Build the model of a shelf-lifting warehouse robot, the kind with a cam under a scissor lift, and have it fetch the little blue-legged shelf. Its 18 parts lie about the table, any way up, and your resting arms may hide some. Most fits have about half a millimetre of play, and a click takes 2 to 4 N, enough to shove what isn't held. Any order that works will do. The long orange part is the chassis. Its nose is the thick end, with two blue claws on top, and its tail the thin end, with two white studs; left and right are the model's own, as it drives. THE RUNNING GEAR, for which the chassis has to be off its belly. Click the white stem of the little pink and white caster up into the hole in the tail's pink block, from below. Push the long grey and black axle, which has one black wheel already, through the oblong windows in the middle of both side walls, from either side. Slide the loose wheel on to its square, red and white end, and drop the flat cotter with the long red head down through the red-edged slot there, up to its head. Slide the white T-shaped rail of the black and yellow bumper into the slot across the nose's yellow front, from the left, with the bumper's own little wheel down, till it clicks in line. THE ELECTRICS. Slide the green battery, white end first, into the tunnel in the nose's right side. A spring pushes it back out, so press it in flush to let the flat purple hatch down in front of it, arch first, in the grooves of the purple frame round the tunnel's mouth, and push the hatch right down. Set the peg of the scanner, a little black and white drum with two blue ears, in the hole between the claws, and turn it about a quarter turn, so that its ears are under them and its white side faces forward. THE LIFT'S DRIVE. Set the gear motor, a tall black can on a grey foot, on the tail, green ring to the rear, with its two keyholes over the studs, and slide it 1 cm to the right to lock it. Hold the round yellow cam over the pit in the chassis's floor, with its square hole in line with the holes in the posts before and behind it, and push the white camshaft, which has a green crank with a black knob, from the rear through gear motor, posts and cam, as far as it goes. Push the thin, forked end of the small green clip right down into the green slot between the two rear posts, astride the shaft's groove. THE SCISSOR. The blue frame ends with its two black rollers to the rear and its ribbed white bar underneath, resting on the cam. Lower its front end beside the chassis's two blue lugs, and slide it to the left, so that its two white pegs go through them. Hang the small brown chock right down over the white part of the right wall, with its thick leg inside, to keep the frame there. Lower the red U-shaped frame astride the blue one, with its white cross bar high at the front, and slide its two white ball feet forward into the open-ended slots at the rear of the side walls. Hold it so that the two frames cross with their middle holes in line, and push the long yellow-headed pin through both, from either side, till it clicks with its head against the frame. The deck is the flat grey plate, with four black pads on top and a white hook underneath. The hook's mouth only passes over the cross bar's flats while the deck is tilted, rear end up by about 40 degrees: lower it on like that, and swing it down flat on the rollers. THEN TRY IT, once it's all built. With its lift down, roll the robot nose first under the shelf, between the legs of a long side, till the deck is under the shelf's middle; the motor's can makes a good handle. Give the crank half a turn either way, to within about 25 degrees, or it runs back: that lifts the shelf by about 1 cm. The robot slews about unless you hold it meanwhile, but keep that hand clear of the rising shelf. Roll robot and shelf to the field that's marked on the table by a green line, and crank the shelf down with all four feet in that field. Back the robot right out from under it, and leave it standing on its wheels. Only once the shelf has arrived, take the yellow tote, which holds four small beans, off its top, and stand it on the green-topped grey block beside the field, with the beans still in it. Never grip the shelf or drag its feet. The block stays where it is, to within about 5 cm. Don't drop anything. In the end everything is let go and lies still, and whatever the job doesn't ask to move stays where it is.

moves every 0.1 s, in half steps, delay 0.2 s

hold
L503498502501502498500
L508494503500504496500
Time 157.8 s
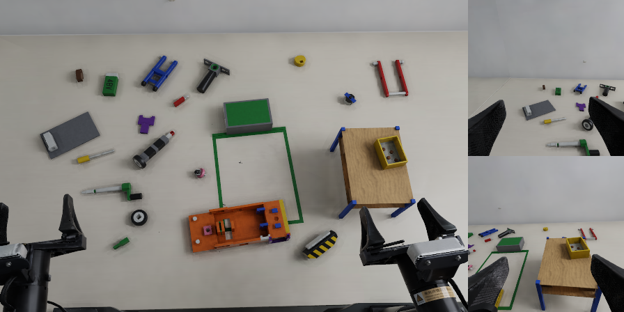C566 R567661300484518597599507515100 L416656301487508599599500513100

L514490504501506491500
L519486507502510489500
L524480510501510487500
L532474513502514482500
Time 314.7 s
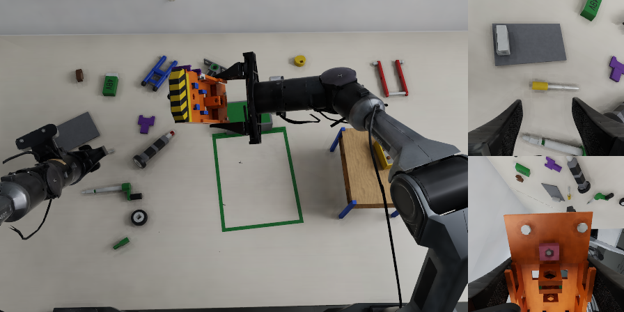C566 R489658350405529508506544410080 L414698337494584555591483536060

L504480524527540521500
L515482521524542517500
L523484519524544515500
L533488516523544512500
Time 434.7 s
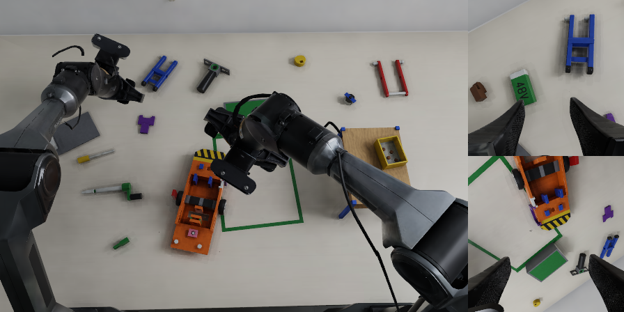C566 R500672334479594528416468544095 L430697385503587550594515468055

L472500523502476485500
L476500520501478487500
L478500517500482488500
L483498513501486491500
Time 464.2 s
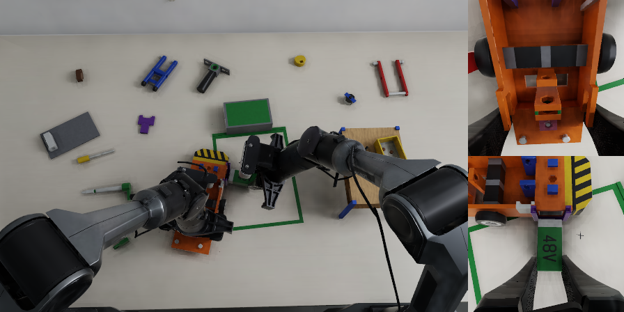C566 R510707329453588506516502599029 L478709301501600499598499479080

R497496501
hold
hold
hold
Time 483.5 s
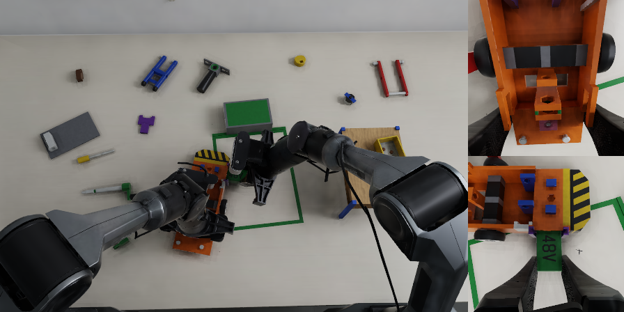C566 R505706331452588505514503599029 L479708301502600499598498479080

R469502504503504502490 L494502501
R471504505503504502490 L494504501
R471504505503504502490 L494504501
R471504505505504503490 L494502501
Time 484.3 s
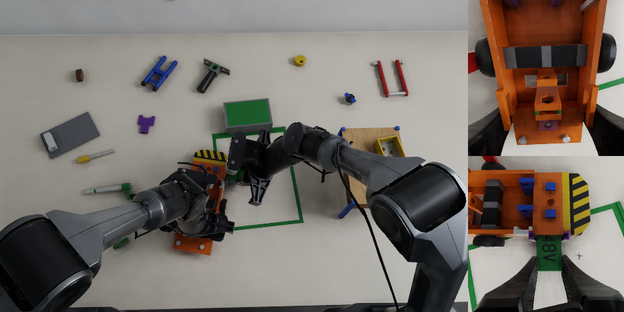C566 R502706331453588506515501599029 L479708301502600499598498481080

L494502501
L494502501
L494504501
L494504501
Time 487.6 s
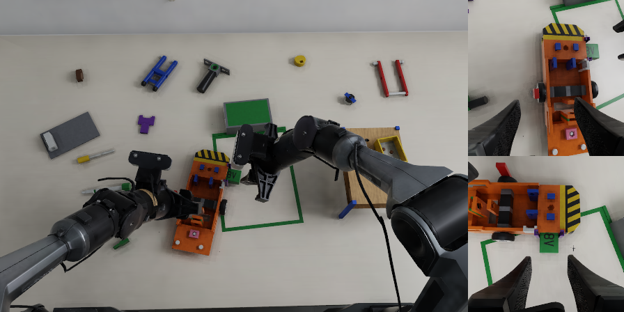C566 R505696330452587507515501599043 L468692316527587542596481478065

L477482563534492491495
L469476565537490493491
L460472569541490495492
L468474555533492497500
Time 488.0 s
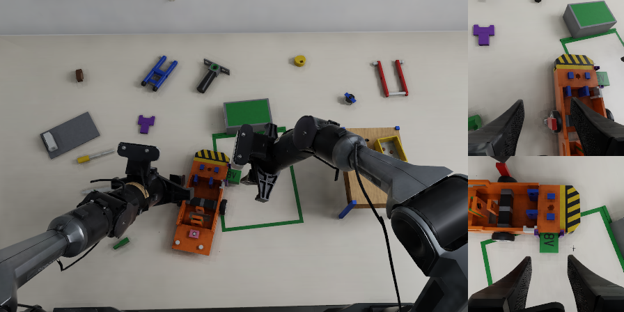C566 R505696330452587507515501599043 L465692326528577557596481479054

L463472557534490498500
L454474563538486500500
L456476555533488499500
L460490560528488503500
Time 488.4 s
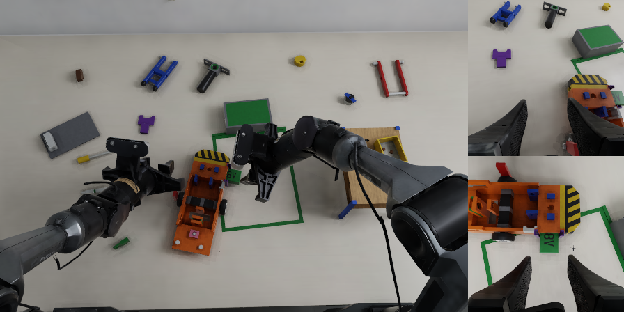C566 R505696330452587507515501599043 L459691334526567570597485479049

L463506567523488505500
L462516573524488508500
L466514573522488506500
L472508565520490505500
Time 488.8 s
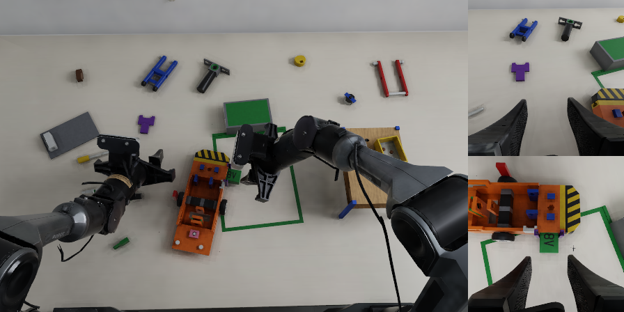C566 R505696330452587507515501599043 L452695342519560578598491483049

L477506556517492503500
L480502547515492502500
L486492538513494498500
L488488535513494498500
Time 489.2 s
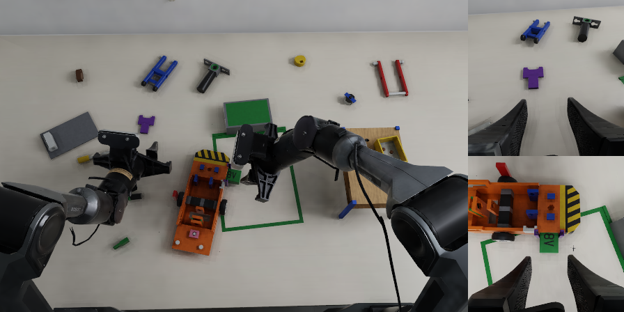C566 R505696330452587507515501599043 L448701349514557581599497485049

L490488531513494498500
L491488530513496498500
L489486529513496498500
L489486529511494497500
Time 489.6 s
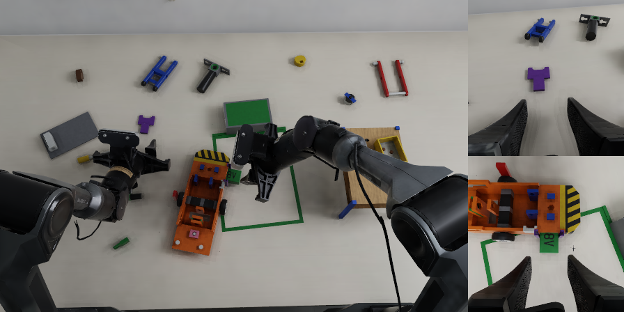C566 R505696330452587507515501599043 L446704352512556582599499487049

L492486528512496500500
L495484527510496499500
L494480525511496497500
L496476521509496496500
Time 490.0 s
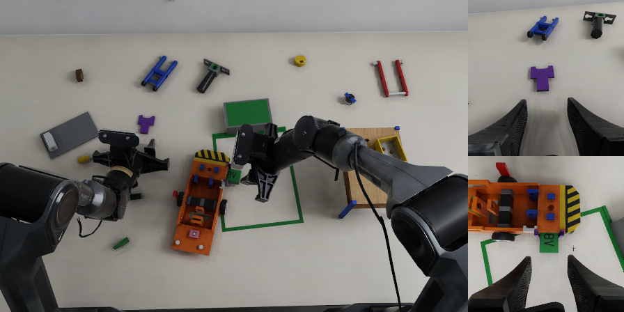C566 R505696330452587507515501599043 L445707353510555583599500487049

L496474518509496496500
L497474520509496496500
L497474520509496496500
L498476515509496496500
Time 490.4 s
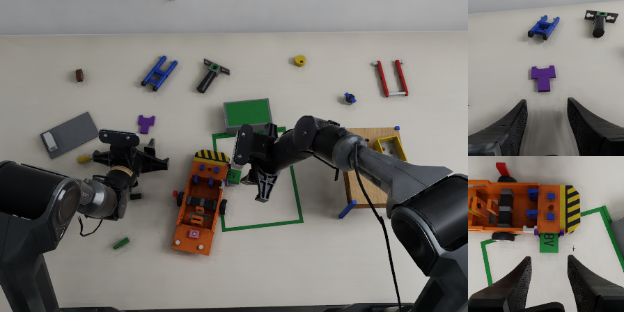C566 R505696330452587507515501599043 L445707354510555583599501488049

L498480511507498497500
L499486506
L500490504
L502494501
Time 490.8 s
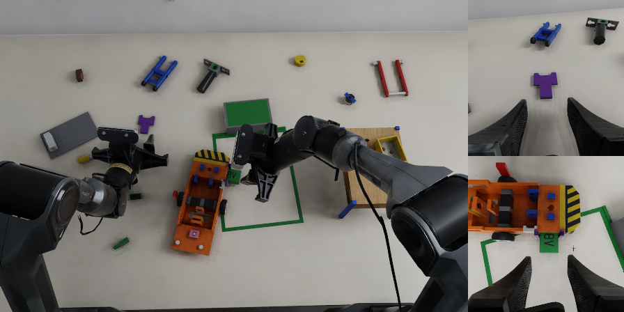C566 R505696330452587507515501599043 L444705356509552585599500489049

hold
hold
hold
hold
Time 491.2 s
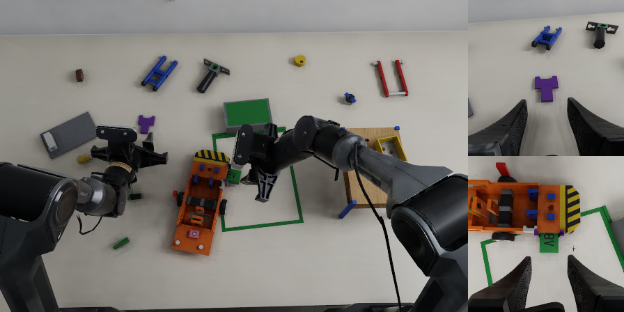C566 R505696330452587507515501599043 L444704356509552585599500489049

L505510510500500500488
L506518520502498501488
L506522520502498501494
L501526517
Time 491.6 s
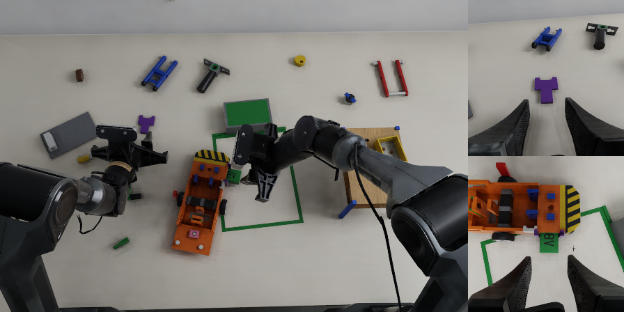C566 R505696330452587507515501599043 L444704357509551586599500490040

L500524514
L500524514
L500524512
L501524510493500503500
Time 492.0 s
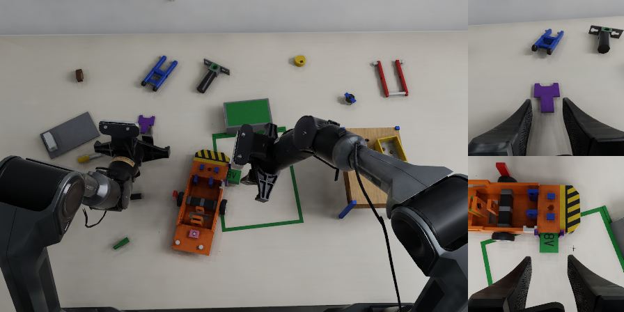C566 R505696330452587507515501599043 L445705361508549587600500491037

L502522508493502503500
L500524507493502503500
L497524501493500503500
L498524496493500503500
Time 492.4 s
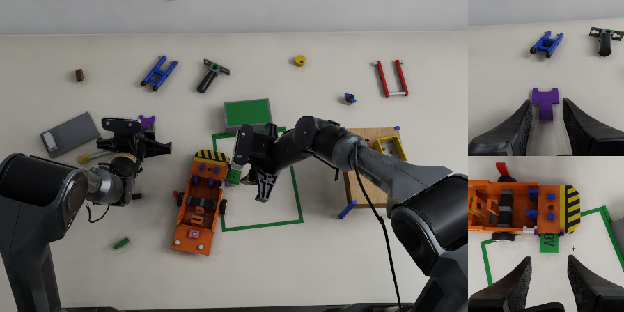C566 R505696330452587507515501599043 L445706364508549587600499491037

L499522494493500503500
L499522494493502503500
L499520494493502503489
L499520494493502503489
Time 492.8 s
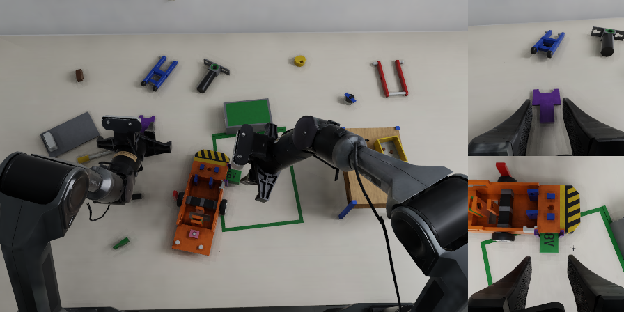C566 R505696330452587507515501599043 L445707364508549587600499491037

L499516494496500502494
L500510496
L501504498
hold
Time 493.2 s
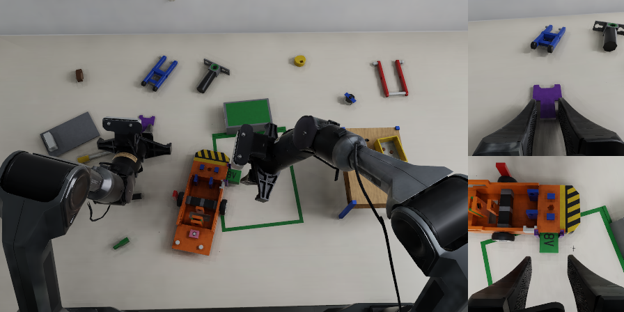C566 R505696330452587507515501599043 L445709364508551586600500491027

L502500501500500500474
L502500501500500500474
L500500500500500500485
L500500500500500500485
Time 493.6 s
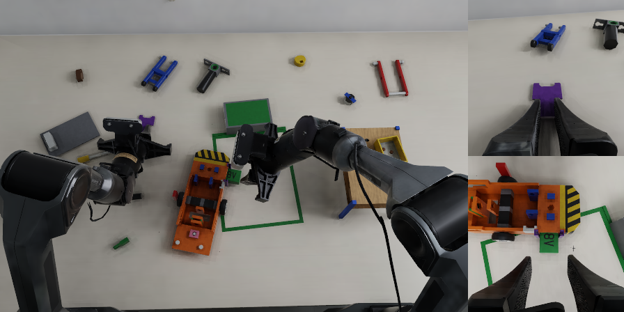C566 R505696330452587507515501599043 L445709364508551586600500491017

L500500500500500500485
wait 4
R501508498495504504494 L500492500
R501514494492510509494 L500486500
R505524491489516514468 L504470505499498494490
R509534489485522517471 L507454507498496492490
R516540493485528517475 L518444520494490480490
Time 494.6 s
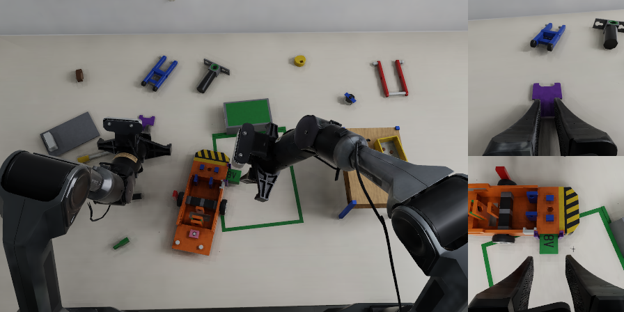C566 R505696330449586506518503598032 L445709363508552585600500491017

R520542498485532517490 L524442529489484468490
R512546500489528514500 L533446530486480458490
R503548502492522509500 L538450526484480457490
R494542501495514504500 L542458516481480458490
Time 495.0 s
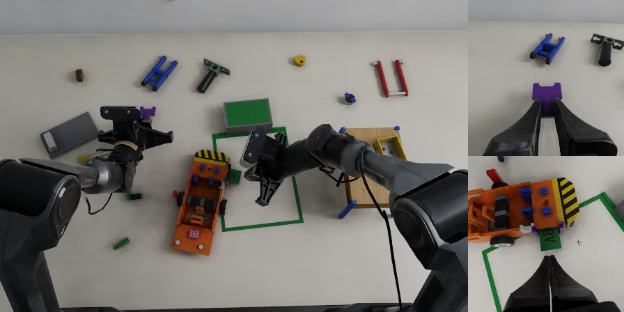C566 R507701329442581508531513594000 L447702367509554584599490496017

R493536500497508501500 L542462512479482459490
R495524497 L541470502477482457490
R497516493 L542474497476482459490
R500512493 L541480490475480461490
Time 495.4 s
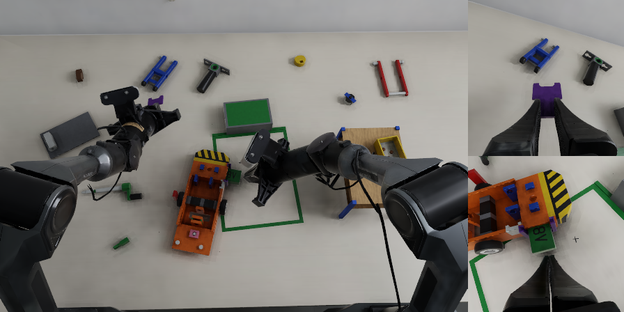C566 R507706331440579512539516591000 L453697370512561579595469509017

R500512493 L543484487474482463490
R500512493 L544484482473482464490
R500510493 L545486481471482463490
R501508494 L547484477472482466490
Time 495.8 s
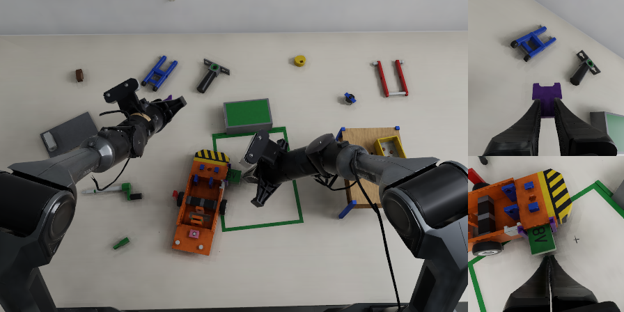C566 R506707331440580512539516591000 L459695369517569571585454525017

R501506494 L548482476470482465490
R502504497 L548478471469482467490
L549476469469482467490
L552474466466482467490
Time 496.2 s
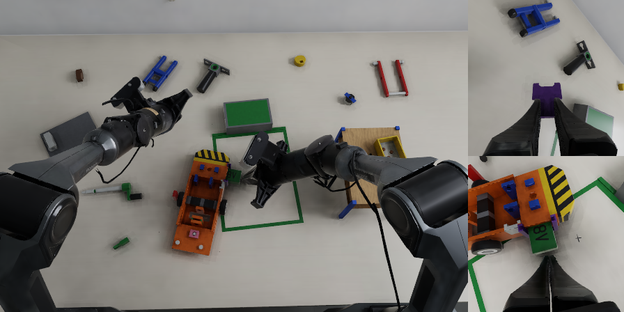C566 R506708330441580511539516591000 L465695366523576560573446542017

L554472463466482467490
L553468460465484469490
L555466457465484469490
L554464454464484471490
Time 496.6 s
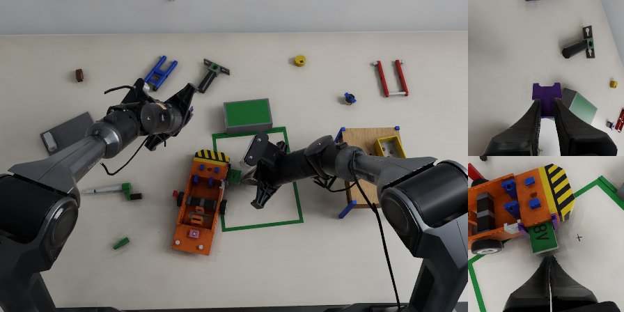C566 R506708330441580511539516591000 L473693361530582548558444559017

L554462451463484472490
L553468445461484476490
L549472443458484476490
L546480441456486480490
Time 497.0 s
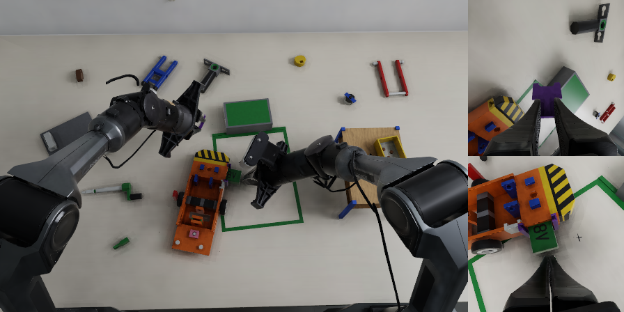C566 R506708330441580511539516591000 L481689355538586535544450574017

L542484439457486483490
L542492436455486486490
L538500434452484487490
L534508434452486489490
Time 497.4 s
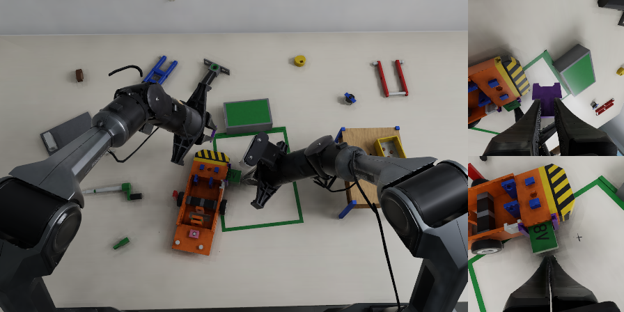C566 R506708330441580511539516591000 L487686347545587519533464587017

L528510440455486493490
L521508452465490495490
L516508458472492497490
L515508465475494499490
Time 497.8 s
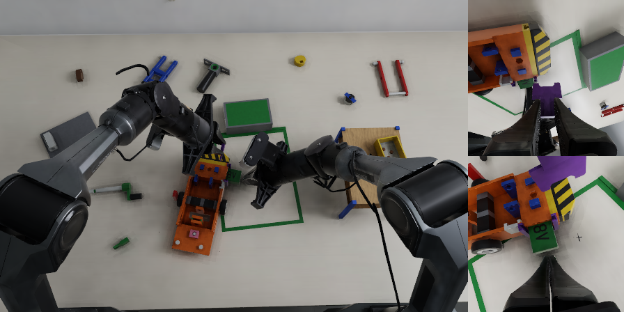C566 R506708330441580511539516591000 L492687338548588503524483596017

L513510468476494497490
L512508470478494498490
L509504477485496498490
L508506484491498499490
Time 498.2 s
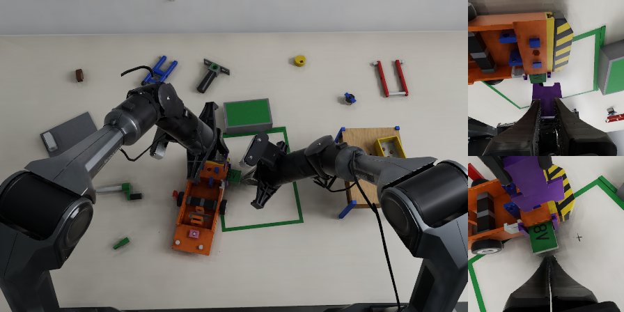C566 R506708330441580511539516591000 L493689334549587495520494598017

L506512487494500499490
L505516489
L504518490
L501514491
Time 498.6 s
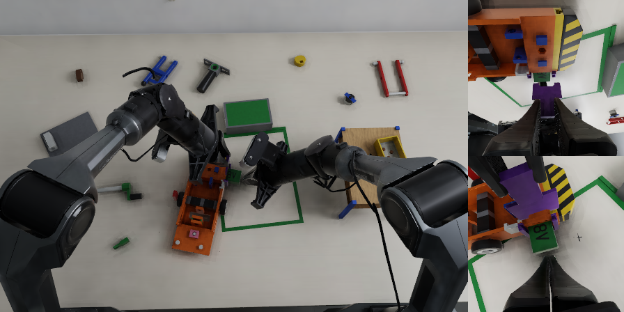C566 R506708330441580511539516591000 L494690333549587493518498598017

L501510491
L501506491
L501506491
L501506491
